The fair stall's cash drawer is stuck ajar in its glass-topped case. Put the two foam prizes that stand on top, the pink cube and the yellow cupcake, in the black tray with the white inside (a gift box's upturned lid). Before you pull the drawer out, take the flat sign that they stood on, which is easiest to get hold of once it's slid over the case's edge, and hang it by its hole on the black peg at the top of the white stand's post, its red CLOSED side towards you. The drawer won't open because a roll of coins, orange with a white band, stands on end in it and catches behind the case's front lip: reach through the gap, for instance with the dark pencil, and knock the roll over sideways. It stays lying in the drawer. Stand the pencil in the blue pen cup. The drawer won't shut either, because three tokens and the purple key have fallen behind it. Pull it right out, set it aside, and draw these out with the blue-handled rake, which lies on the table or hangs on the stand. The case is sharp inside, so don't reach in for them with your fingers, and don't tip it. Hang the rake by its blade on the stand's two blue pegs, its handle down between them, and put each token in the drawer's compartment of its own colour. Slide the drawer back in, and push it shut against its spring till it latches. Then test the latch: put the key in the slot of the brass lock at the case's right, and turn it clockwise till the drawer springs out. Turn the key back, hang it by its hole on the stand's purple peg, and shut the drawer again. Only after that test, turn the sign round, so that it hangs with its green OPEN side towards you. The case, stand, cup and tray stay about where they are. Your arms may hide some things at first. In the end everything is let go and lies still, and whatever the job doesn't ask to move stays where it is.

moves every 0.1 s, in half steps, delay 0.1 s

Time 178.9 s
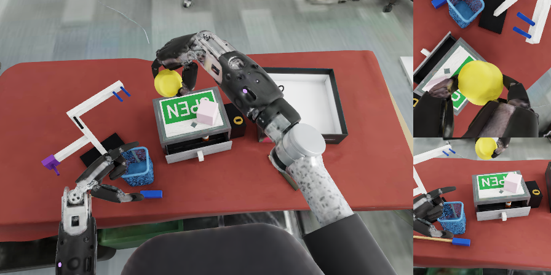C562 R475630354464593500421470553055e539605297 L459648305600495508491455589103e433663224

R640560574490534502500e559530509
R765614607484560500500e614554509
R686582565488542500500e580536504
R703590533488542498500e586536493
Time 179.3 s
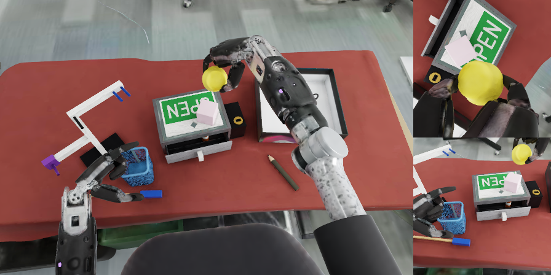C562 R508644368465593503438474574055e551611298 L459648305600495508491455589103e433663224

R756608517487550492500e606542484
R691582505487538492500e571528487
R584536495494516497500e529512492
R537514498500506500500e513506496
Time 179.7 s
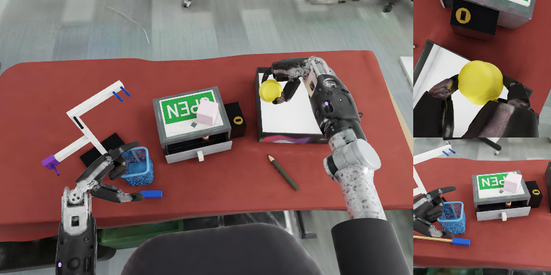C562 R547661371470595504459483590055e566617296 L459648305600495508491455589103e433663224

R521508497
R496498501
hold
hold
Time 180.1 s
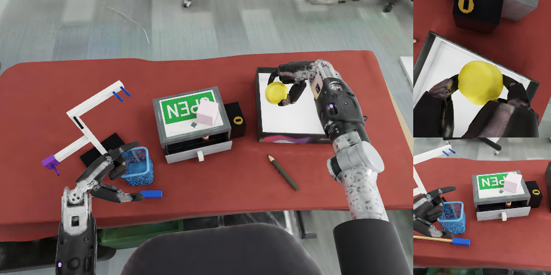C562 R550663371469595505462483591055e568618295 L459648305600495508491455589103e433663224

hold
R511524494e509514495
R542580476504502501500e529548480
R569620460506506503500e548572463
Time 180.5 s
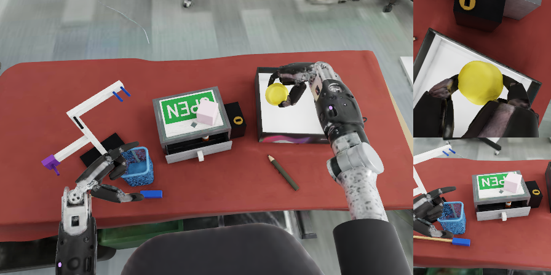C562 R552667370469595506461482590055e569620295 L459648305600495508491455589103e433663224

R563600459504506503500e537558467
R527542480e517526484
R507506497
hold
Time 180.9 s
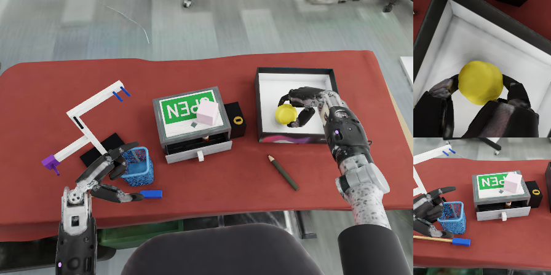C562 R562682364468594509464479591055e575630289 L459648305600495508491455589103e433663224

hold
hold
R500500500498500500534
R500500500498500500534
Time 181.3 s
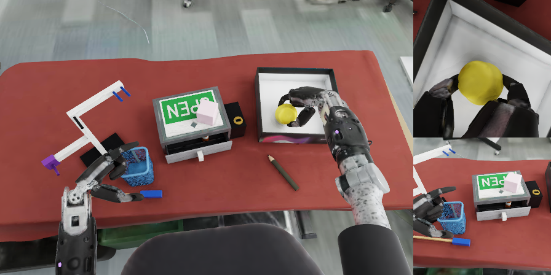C562 R562682365468594509464479591059e575629290 L459648305600495508491455589103e433663224

R500500500500500500516
R500502498500500500505
hold
hold
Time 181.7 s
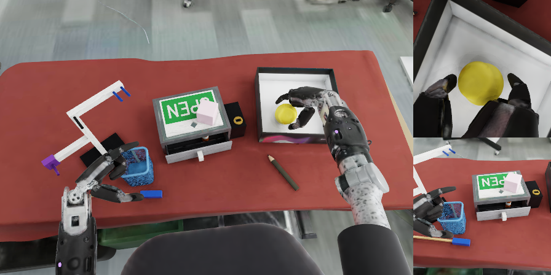C562 R561682364468594509464479591077e575629290 L459648305600495508491455589103e433663224

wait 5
R521472507503492482500e510486502
R564422516506478448500e526458504
R574406517507476440500e530452505
R537448510505488470500e514474502
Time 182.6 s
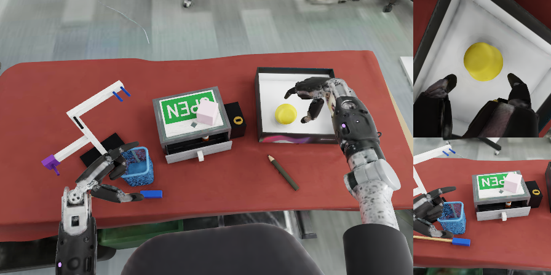C562 R570672366490599509452487587077e578625290 L459648305600495508491455589103e433663224

R506490503501496494500
hold
hold
hold
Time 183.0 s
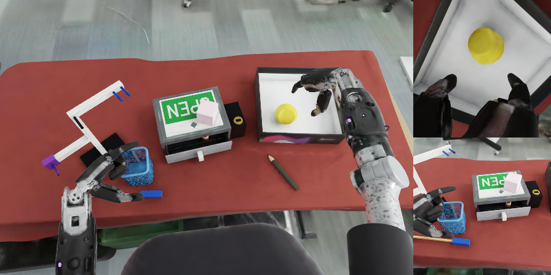C562 R573668367497599510448490585077e580622290 L459648305600495508491455589103e433663224

hold
R490498502500496498500e498500502
R460488510505490493500e491500505
R416474517512480486500e485500508
R376464517519472481500e476500510
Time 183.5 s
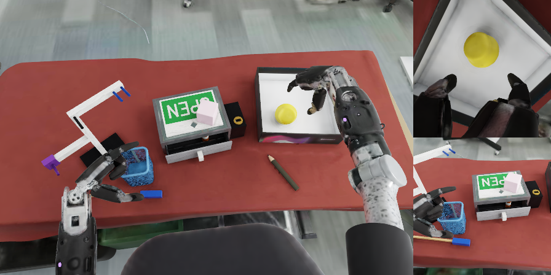C562 R567667368501599513443490582077e578622291 L459648305600495508491455589103e433663224

R347458509524464477500e468498513
R327458492526460478500e463496515
R318460472527458482500e461496514
R321466450527458484500e462496512
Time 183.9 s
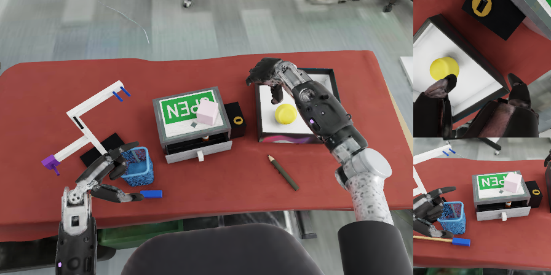C562 R534658369510594531423487563077e572622293 L459648305600495508491455589103e433663224

R338472437524460488500e464494511
R365480433520464491500e468494509
R402488440515474494500e477496507
R443494461509484497500e485498504
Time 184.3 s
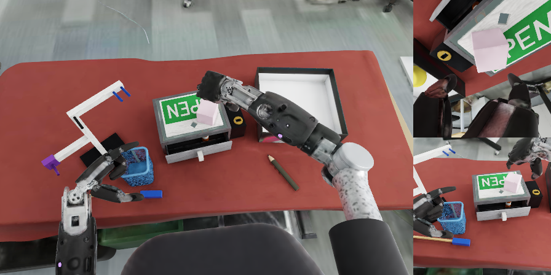C562 R503653356507587549408486538077e565621295 L459648305600495508491455589103e433663224

R480498485502494498500e494498501
R496500497
hold
hold
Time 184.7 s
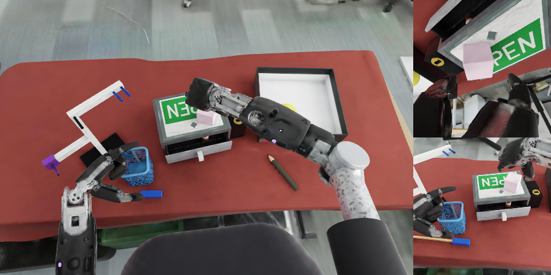C562 R498653353505586551407486533077e563621296 L459648305600495508491455589103e433663224

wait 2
R501522504e496508499
R502564512e488524496
R504578513e485530494
R503542505e492516497
R502510500
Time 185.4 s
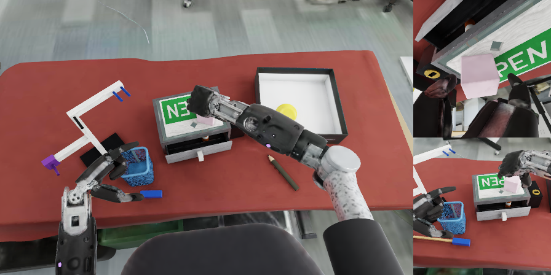C562 R499663355505586551407486533077e561624295 L459648305600495508491455589103e433663224

hold
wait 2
R500500500500502500495
R500500500500502500495
R500500500500500500489
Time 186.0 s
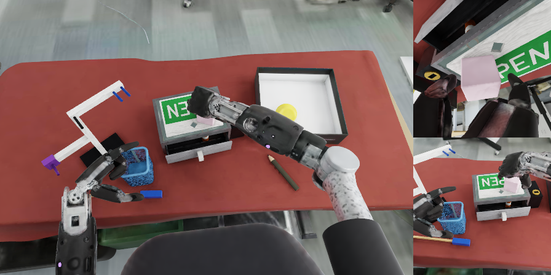C562 R499664355506586551407486534077e561624295 L459648305600495508491455589103e433663224

R500500500500500500489
R500500500500500500489
R500500500500500500489
R500500500500500500489
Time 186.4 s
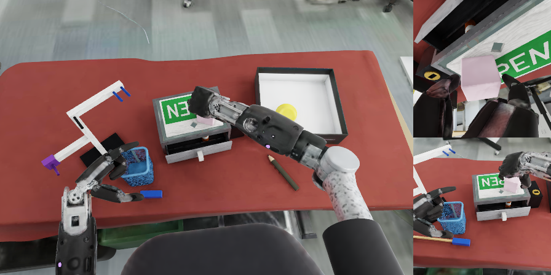C562 R499664355506586551407486534062e561624295 L459648305600495508491455589103e433663224

R500500500500500500489
R500500500500500500489
R500500500500500500489
R500500500500500500489
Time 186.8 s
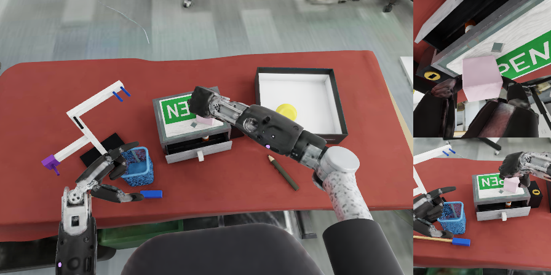C562 R499664355506586551407486534042e561624295 L459648305600495508491455589103e433663224

R500500500500500500489
R500500500500500500495
R500500500500500500495
R500500500500500500495
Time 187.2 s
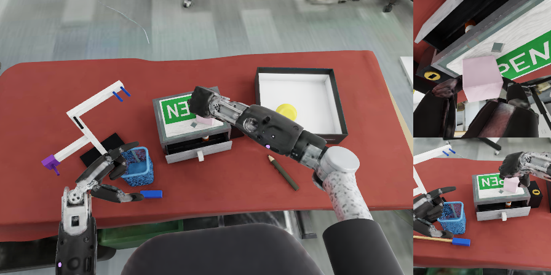C562 R499664355506586551407486534040e562624295 L459648305600495508491455589103e433663224

R500500500500500500505
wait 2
R540482541508508503500e514494500
R640444619521528509500e543480498
R731416659528544512500e566470494
R707430615523538510500e554474492
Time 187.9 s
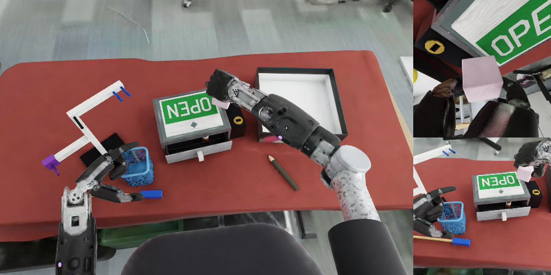C562 R518656370509581559412479543040e566622295 L459648305600495508491455589103e433663224

R595470543510518503500e523488495
R517494509
hold
hold
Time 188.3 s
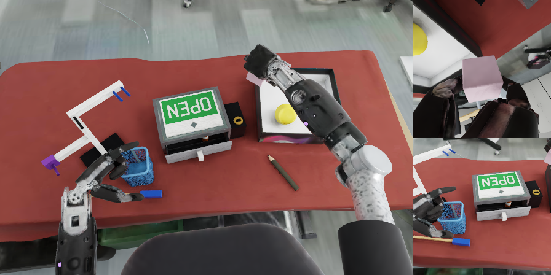C562 R537650380514577563419473551040e572620294 L459648305600495508491455589103e433663224

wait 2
R525512506498504502500e503506496
R589554512494518501500e512524490
R661610503486532500500e519544481
R696650474476538496500e524554473
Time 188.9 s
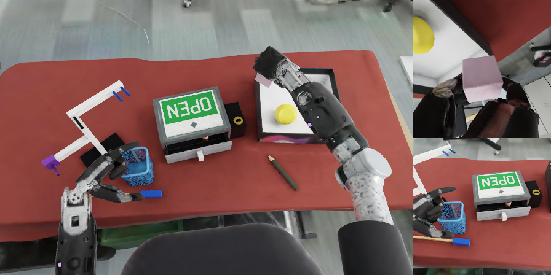C562 R549658382519578559423474558039e573623293 L459648305600495508491455589103e433663224

R680652445472534498500e522550473
R617608447478522501500e515532480
R546546475490510500500e505512491
R507508495
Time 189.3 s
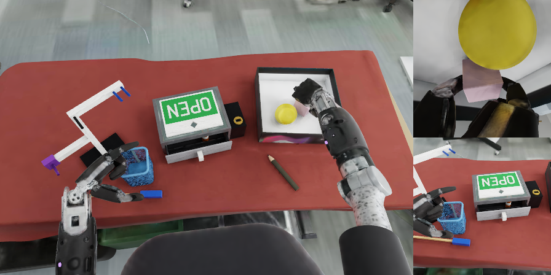C562 R579682374530586542436486575039e577631288 L459648305600495508491455589103e433663224

hold
hold
hold
hold
R502500500500502500538
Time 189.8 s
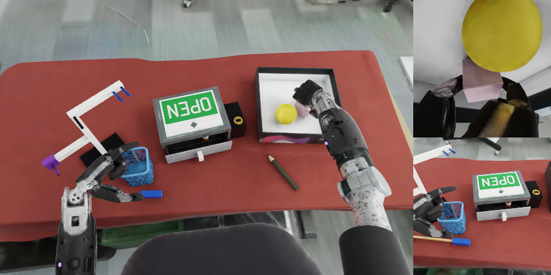C562 R579683374530586541436487575039e577631288 L459648305600495508491455589103e433663224

R500500500500500500538
R500500500500500500519
R500500500502500500505
hold
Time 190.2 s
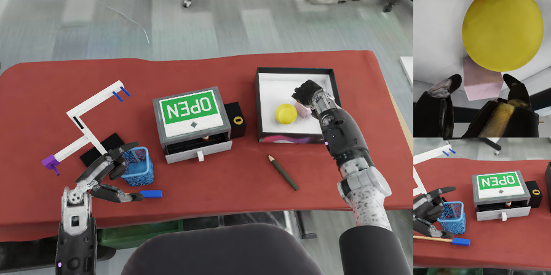C562 R579683374531586541436486576066e577631288 L459648305600495508491455589103e433663224

hold
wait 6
R511480506506506503500e510496498
R536436516517518511500e536488487
R556404519524524514500e554482480
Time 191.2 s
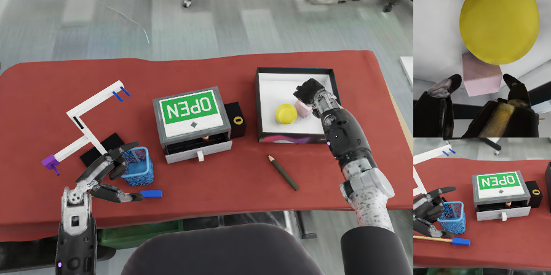C562 R581679375530585544440482578066e579631287 L459648305600495508491455589103e433663224

R545418511521518509500e545486481
R518464503510506503500e520496489
R502494500
hold
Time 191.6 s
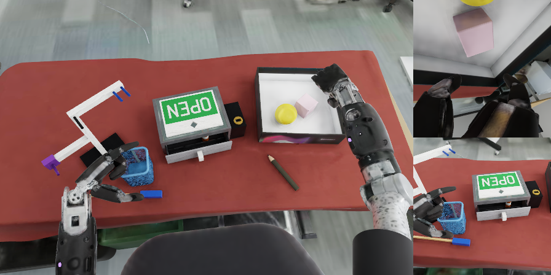C562 R588667377530581550449469580066e586629284 L459648305600495508491455589103e433663224

hold
hold
R496500501e498500500
R485498504501500504500e498500502
R471494506503502509500e495498505
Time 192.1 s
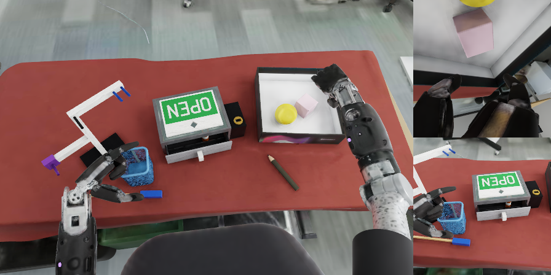C562 R588667377529581550449469580066e586629284 L459648305600495508491455589103e433663224

R456492509502502510500e491498507
R442492511502500514500e486496510
R429490511501502518500e484494512
R422488510501502522500e482494513
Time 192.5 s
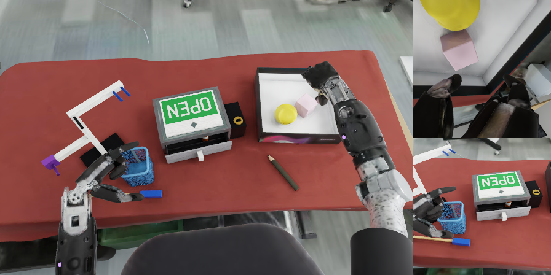C562 R578665379521583551454462581066e584628286 L459648305600495508491455589103e433663224

R412488507498502524500e480494513
R405488502494502525500e477492515
R397488496492502527500e477490515
R394490492490504527500e475488516
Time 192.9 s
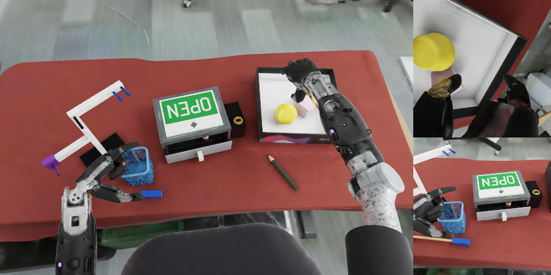C562 R559663379506587548465457583066e579627289 L459648305600495508491455589103e433663224

R391492483486502526500e473488516
R390494477480502525500e471488516
R391496469476504523500e469486516
R393496461474502522500e472484514
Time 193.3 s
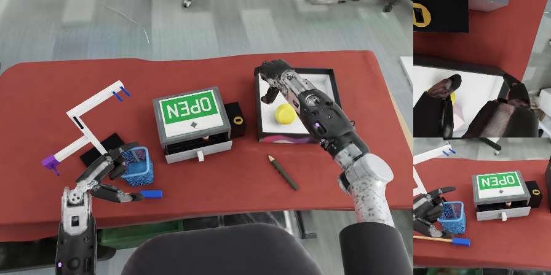C562 R536661376489592537476462589066e574624292 L459648305600495508491455589103e433663224

R398500454471502520500e472484514
R405502449469502516500e472484512
R410502444468502513500e472484512
R418504441466502511500e472484510
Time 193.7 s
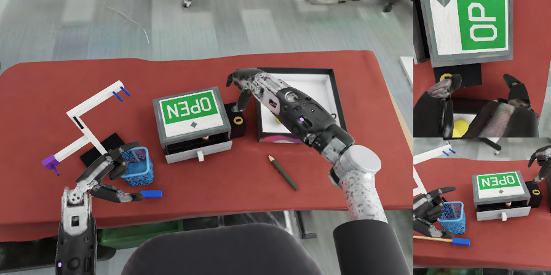C562 R515661366475595516484480597066e568621295 L459648305600495508491455589103e433663224

R427504438464502509500e472484510
R434504439467502505500e474484508
R444504441469502501500e477486507
R452504444470502499500e479488505
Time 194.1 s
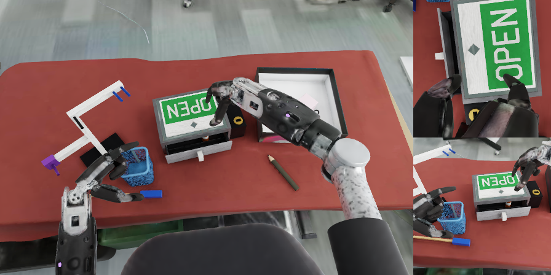C562 R500662353469595492487504599066e563618296 L459648305600495508491455589103e433663224

R461504450474502500500e481488505
R468502457478500499500e485488504
R477502466482500497500e488492502
R484502473486500498500e490494502
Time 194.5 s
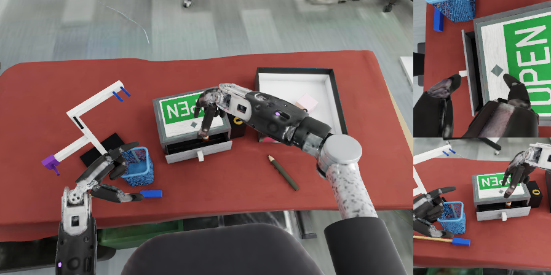C562 R493663343468591475489523597066e559616297 L459648305600495508491455589103e433663224

R493502483492500499500e496496501
R497500493e498498500
hold
hold
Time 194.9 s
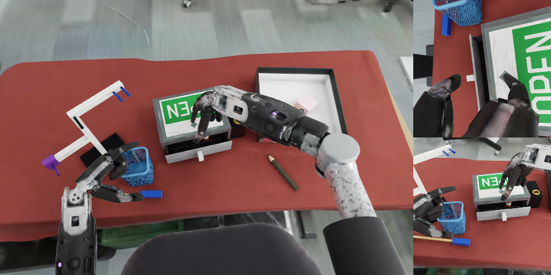C562 R491663340469590470489527596066e558615297 L459648305600495508491455589103e433663224

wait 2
R500512500e496506499
R500534500e492516499
R500540498e492520497
R500522498e496512497
R502512498
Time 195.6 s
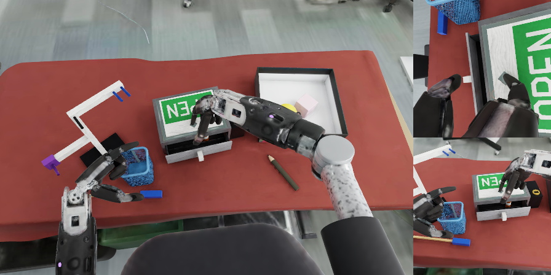C562 R491667341468590471489527596066e557617297 L459648305600495508491455589103e433663224

R503512496
R503512496
R503512496
R503512496
R503510496
R503510496
R503512496
R503512496
R503510496
R503510496
R503512496
R503512496
R505512491e506506499
R508512473e523506497
R511508453e541506494
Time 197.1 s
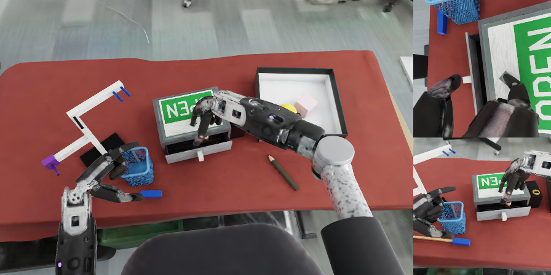C562 R491667340469590471489527596066e558617297 L459648305600495508491455589103e433663224

R514502437e552506492
R500500500500500500500
R500500500500500500500
R492502527
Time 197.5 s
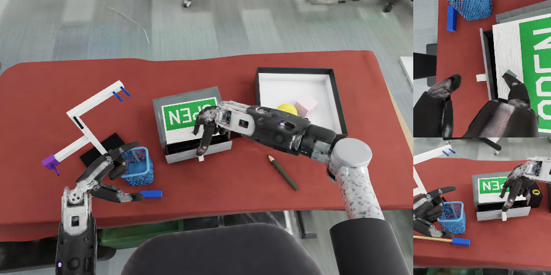C562 R493667333469591471490527596067e564618296 L459648305600495508491455589103e433663224

R495500517
R501500504
hold
hold
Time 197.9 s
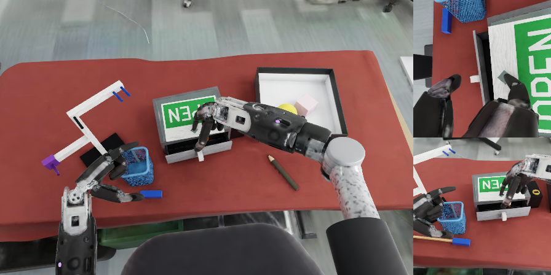C562 R492667336469591472490526596067e562618297 L459648305600495508491455589103e433663224

R502502490
R505500483
R504500486
R502500488
R502500484
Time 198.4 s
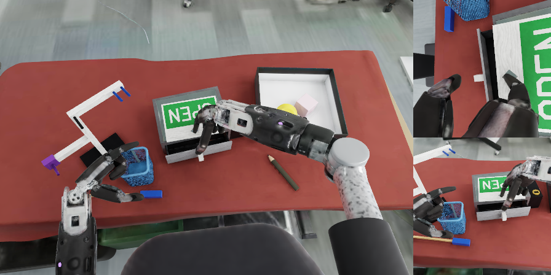C562 R492667333469591472490526596067e564617296 L459648305600495508491455589103e433663224

R503500482
R502500484e508488499
R502500486e508486501
R504500488
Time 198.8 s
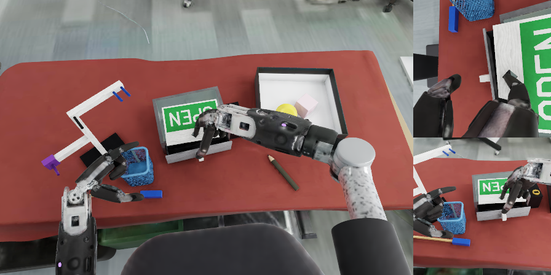C562 R493667330469591472490526596067e566617296 L459648305600495508491455589103e433663224

R502500488
R502502488
R502502490
R502500490
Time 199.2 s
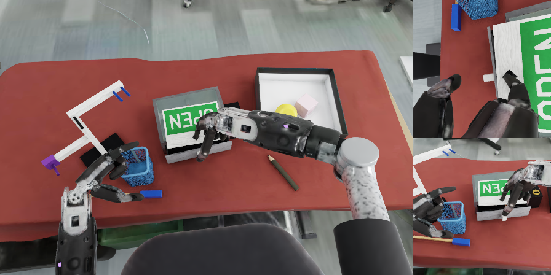C562 R493667328469591472490526596067e568616296 L459648305600495508491455589103e433663224

R502498490
R502500490
R501500492e502486502
R501500492e502484502
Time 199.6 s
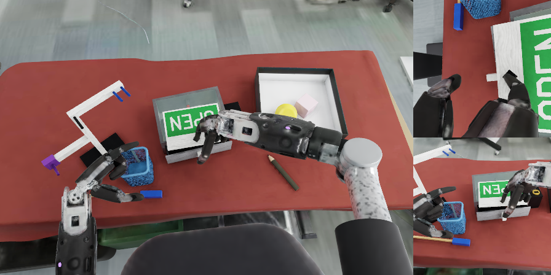C562 R494667327469591472490526596067e569616296 L459648305600495508491455589103e433663224

R501500492
R502500490
R502500490
R502500490
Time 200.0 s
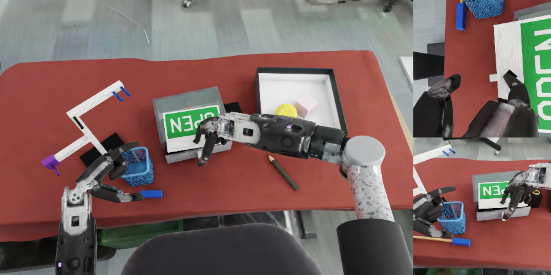C562 R494667325469591472490526596067e569614296 L459648305600495508491455589103e433663224

R501500492
hold
Re498488502
Re498488502
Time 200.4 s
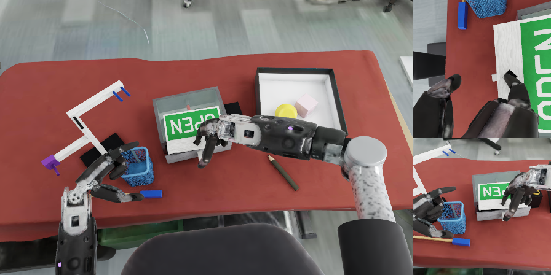C562 R494667324469591472490526596067e570614295 L459648305600495508491455589103e433663224

hold
R500488498e502492500
R500468498e506482501
R498462498e506480501
